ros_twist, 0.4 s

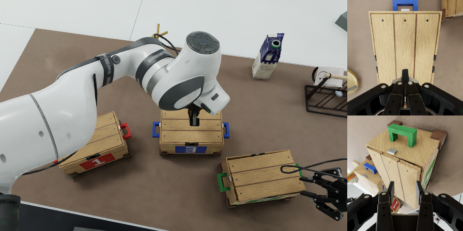R 346 -345 164, 26 64 -72, -83 -23 -50, 40. L 500 9 175, 0 0 -100, -99 -17 0, 0. Camera 147 0 880, 44 9 -89, 19 -98 -1

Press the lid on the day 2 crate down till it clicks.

right_twist: {linear: {x: 0.000, y: -0.001, z: 0.000}, angular: {x: 0.00, y: 0.00, z: 0.00}}
right_gripper: {position: 0.040}
left_twist: {linear: {x: 0.000, y: 0.000, z: 0.000}, angular: {x: 0.00, y: 0.00, z: 0.00}}
left_gripper: {position: 0.000}
